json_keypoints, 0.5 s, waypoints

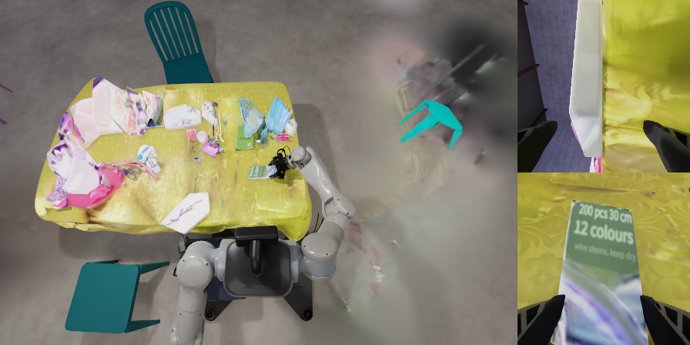R 475 -86 30, 1 64 -77, 100 -1 1, 64. L 135 390 0, 98 21 0, 0 -1 -100, 82. Camera -19 -15 1275, 37 0 -93, -5 -100 -2
{"right": {"points": [473.6, -162.5, 121.9, 432.5, -85.2, 29.6, 516.9, -85.9, 30.0]}, "left": {"points": [18.0, 364.7, 0.6, 135.4, 389.1, -50.6, 135.4, 390.0, 51.2]}}

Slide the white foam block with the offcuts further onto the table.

{"right": {"points": [473.1, -162.3, 121.7, 452.2, -85.2, 29.5, 495.9, -85.6, 29.7]}, "left": {"points": [20.7, 397.6, -21.7, 140.2, 410.3, -72.6, 139.9, 410.6, 29.8]}}
